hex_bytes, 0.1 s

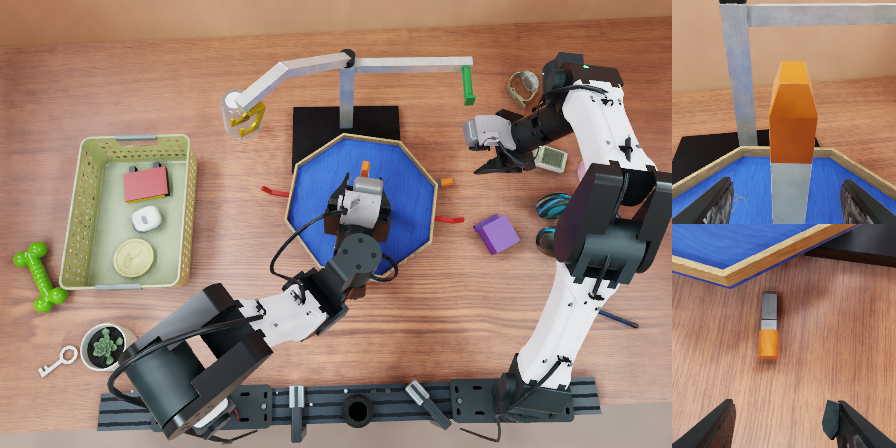R 252 808 395, -57 82 -1, -10 -5 99, 48. L 36 734 316, 15 15 98, 99 1 -16, 51. Camera 895, -1 95 32, 100 1 0

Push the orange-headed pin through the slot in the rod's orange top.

8008008008008008007BC80080080080080080070E
